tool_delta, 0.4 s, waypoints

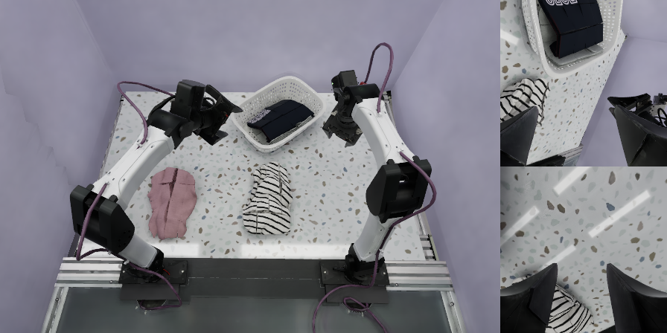R 284 784 543, 26 92 31, 79 -2 -61, 55. L -60 699 548, 41 64 65, 51 -75 41, 86. Camera 970, 0 87 49, 100 0 0

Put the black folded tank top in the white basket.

done
